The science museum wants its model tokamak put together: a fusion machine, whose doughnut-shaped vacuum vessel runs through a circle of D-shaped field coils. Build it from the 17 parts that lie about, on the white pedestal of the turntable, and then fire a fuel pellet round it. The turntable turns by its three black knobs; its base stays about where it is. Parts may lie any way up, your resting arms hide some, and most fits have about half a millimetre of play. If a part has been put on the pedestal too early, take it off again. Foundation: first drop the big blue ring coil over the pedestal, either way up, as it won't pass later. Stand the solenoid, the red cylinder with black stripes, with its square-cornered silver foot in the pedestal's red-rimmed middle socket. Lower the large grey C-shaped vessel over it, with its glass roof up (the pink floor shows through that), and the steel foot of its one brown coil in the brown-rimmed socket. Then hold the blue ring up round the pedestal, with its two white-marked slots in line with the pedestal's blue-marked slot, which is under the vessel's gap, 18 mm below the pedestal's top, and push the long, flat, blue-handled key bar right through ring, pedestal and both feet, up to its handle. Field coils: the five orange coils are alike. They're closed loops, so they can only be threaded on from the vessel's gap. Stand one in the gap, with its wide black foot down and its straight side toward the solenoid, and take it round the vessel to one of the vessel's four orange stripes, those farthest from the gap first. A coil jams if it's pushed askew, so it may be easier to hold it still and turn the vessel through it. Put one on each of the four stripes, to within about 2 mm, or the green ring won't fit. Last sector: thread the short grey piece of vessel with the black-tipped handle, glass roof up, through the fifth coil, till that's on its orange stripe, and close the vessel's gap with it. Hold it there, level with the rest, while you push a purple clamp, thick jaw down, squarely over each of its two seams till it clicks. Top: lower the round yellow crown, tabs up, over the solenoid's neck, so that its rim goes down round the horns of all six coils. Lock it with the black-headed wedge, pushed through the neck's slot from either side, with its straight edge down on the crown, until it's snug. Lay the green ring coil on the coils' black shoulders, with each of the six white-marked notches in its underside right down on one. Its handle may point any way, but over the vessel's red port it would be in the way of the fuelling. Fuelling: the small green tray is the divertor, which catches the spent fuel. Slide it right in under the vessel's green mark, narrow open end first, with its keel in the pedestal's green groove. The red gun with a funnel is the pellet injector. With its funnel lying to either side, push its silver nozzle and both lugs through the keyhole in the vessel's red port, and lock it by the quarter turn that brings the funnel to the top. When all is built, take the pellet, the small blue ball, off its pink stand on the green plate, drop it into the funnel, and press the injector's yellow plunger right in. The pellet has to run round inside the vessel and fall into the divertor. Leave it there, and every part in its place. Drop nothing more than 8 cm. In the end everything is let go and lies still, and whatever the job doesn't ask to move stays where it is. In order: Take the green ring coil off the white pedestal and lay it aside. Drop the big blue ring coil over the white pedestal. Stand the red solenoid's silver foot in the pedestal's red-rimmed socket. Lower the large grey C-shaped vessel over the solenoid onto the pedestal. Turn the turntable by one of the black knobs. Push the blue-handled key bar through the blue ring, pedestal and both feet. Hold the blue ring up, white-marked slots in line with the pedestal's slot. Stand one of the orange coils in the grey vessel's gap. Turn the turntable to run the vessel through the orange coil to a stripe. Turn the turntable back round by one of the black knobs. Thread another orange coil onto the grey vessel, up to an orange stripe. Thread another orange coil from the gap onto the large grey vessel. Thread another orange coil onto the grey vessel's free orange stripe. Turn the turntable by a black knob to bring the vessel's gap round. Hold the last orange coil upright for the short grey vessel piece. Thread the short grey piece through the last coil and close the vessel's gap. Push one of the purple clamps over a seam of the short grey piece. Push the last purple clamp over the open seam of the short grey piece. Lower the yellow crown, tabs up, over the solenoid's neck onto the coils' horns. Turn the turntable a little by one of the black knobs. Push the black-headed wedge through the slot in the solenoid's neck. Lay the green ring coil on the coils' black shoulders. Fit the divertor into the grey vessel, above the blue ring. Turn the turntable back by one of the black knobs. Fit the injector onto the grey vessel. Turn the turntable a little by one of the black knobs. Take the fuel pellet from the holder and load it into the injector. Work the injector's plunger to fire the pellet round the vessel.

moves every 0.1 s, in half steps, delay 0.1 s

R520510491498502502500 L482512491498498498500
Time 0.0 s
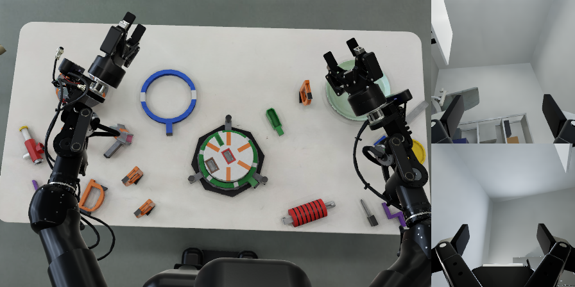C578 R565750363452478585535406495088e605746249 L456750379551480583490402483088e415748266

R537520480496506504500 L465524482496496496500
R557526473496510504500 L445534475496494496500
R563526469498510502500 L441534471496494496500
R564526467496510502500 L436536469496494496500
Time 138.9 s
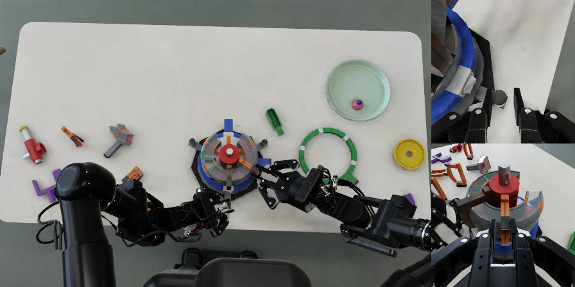C578 R524798296426550545447498415021e612721250 L507829277563574522534499406028e432730280

R535478484 L474466493
R531478474496498500500 L464470508498496502500
R526476465494498500500 L457472520496492506500
R517486479 L471482521498494504500
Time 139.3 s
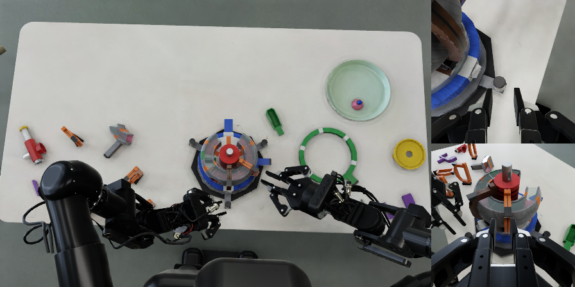C578 R529794291425550543448497414021e616717245 L501823276562575521535498406028e428725279

R501500480492498498500 L475486519498492504500
R491508474488498499500 L471490517494490504500
R489508475490498500500 L473490517494490504500
R489508479490498500500 L477492517496492504500
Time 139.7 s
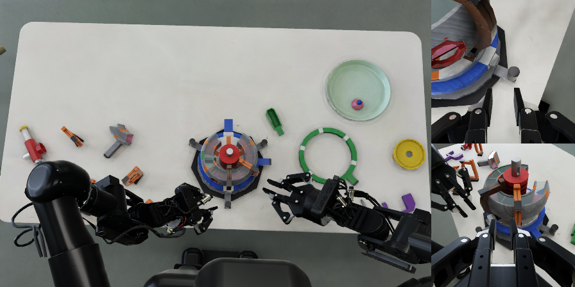C578 R529794286425553539450491414021e617715242 L495821280558578522541495409028e424719278

R491508480492498500500 L483494513498494502500
R491504482494498500500 L485494513498496502500
R493504484494498500500 L485496511498496502500
R493506486494500500500 L485494513498494502500
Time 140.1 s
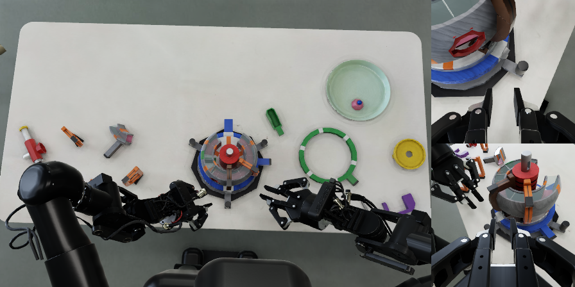C578 R527795283424555535451487414021e617715243 L492820281556580522544494410028e421717277

R493506486494500500500 L485496511498494502500
R493504488 L488496509
R498502494 L492498504
L496498504
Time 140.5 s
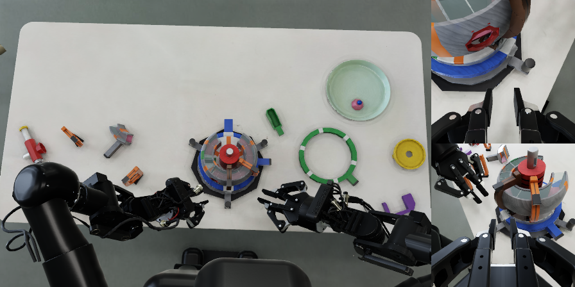C578 R526796281424555534451485414021e617715243 L490819282555580523546493412028e420716277

hold
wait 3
R476518499490502492509 L478492509492490502500
R452536498481504483509 L459486516484480505500
R440528497485500485506 L459482520486480503500
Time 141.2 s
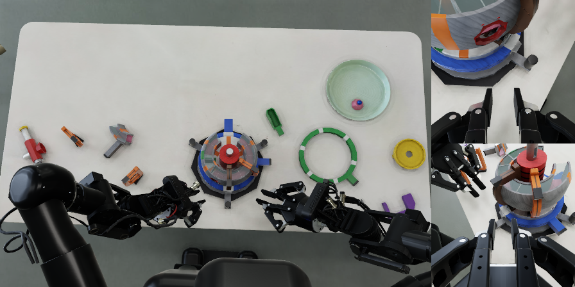C578 R524800281428561532448482417026e614716247 L487819283553582521550490414028e418714276

R444532495489498479500 L459478516482478499500
R448544497490500468500 L453474512478474497500
R453544488494498466500 L455470512478472495500
R463544482498494464500 L458468510476470495500
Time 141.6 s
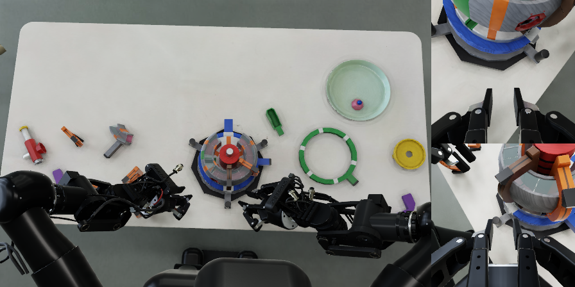C578 R514810280445579527442487419029e600721261 L477813285550585516565475428028e410707270

R471554479498494466500 L466468508478472491500
R471560481501492470500 L474466507479474489500
R481540487501494480500 L482478505488484493500
R478540499500498494500 L488482507492488492500
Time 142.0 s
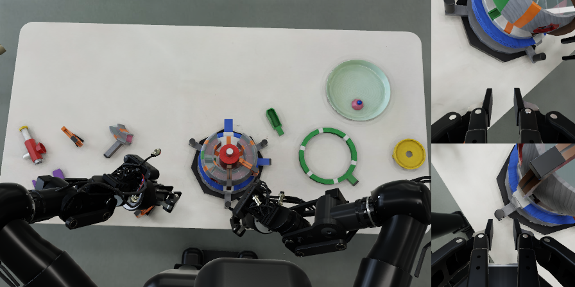C578 R510819277461589525443499418030e586726270 L472808285553584512573462444028e404704264

R475554515 L488480501486484493500
R473566517e450536508 L486476503486482491500
R481542511e462518508 L490484504492490494500
R492516502 L488480503488484491500
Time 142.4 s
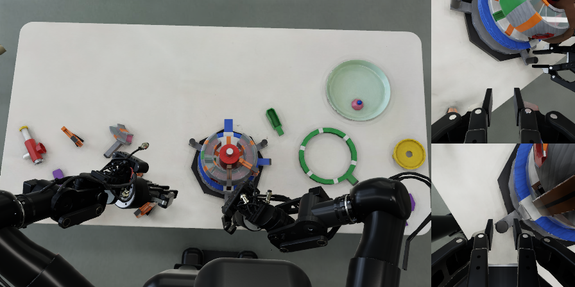C578 R506831279463589525443500418030e579732272 L470804285557582509576452456028e400702260

L490468498481478485500
L486464501479474483500
L486464503479474481500
L486466503477474481500
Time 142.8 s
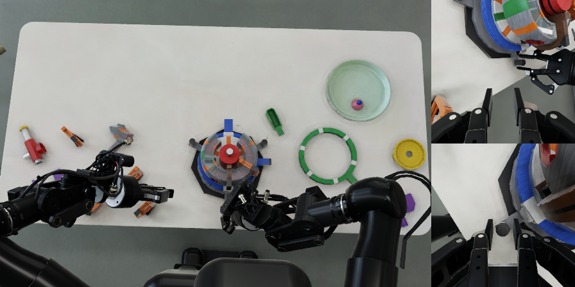C578 R505831279463589525443499418030e577733272 L468797283565575507575437477028e396701254

L486468503477474483500
Re490490504 L486472503479476483500
Re490490504 L486476501477476483500
L486484499475476483500
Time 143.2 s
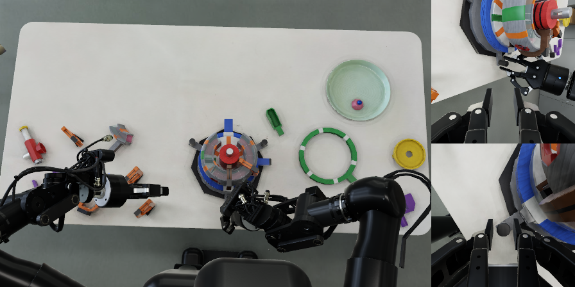C578 R505831279463589525443499418030e576732272 L466790283574567506567426502028e392701249

L486488497475476483500
L484494497475476485500
L484498495473476485500
L484504493473476485500
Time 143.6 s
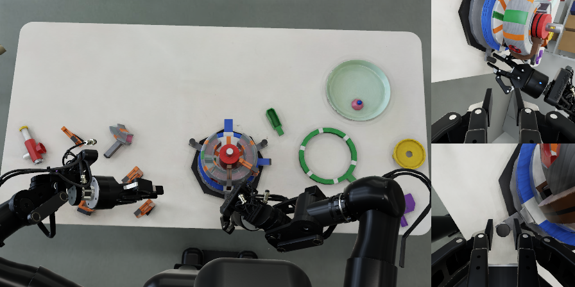C578 R505831279463589525443499418030e576732273 L464788282580559508555421527028e391702247

L484508491471476487500
L483512489471478487500
L481516487471478487500
Re490490504 L481520485471476487500
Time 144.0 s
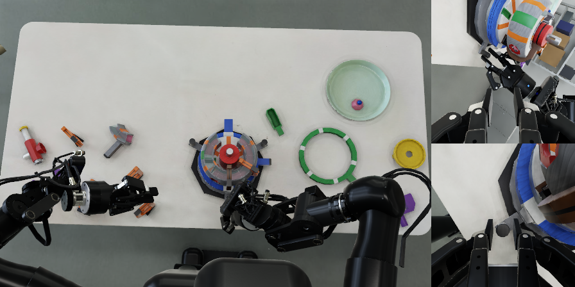C578 R505831279463589525443499418030e576731273 L461789281585552510541424551028e390704247

Re490490504 L483522483471478487500
L481524481471478487500
L479526481471476489500
L477524479471476489500
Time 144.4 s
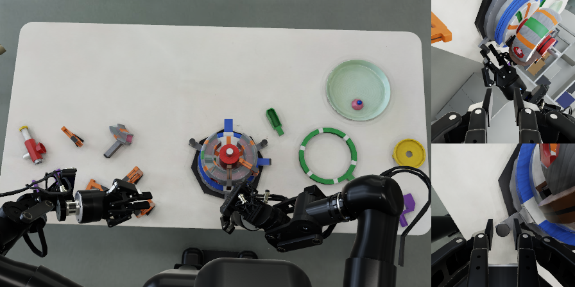C578 R505831279463589525443499418030e575730273 L457793278587546515523433571028e389708247

L475520479471476489500e489522487
L471520481473474489500e487522481
L467518484475472489500
L465518484475470489500
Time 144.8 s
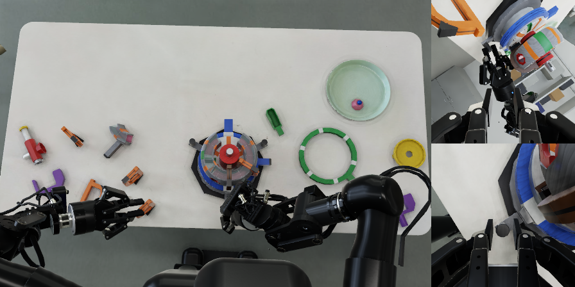C578 R505831279463589525443499418030e575730273 L452796274588542523503447585028e388711246

L463518484475470489500
L461518484478470491500
L461520484478470491500e482516457
L461520482477470489500e470520421
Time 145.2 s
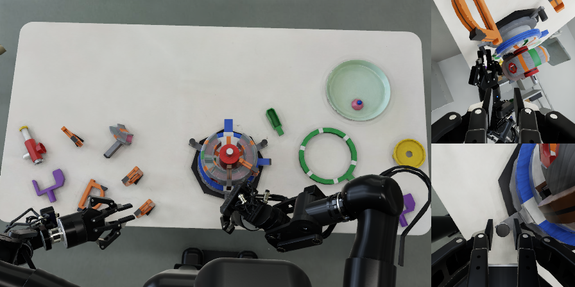C578 R505831279463589525443499418030e575730273 L446799272585540535481462590028e386715240

L455522480479468489500
Re492492502 L453528474477464485500
Re490492502 L454532470477464483500
L458538464479462479500e496558378
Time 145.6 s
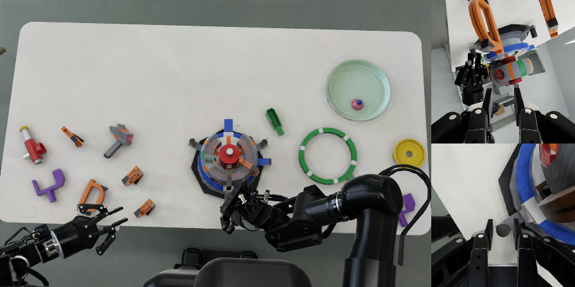C578 R505831279463589525443499418030e574730273 L440802271581537546462473589028e382721225

L456544460477456475500e506566372
L460552458479452473500e518576371
L468560456481454473500e530580382
L486542467487474485500
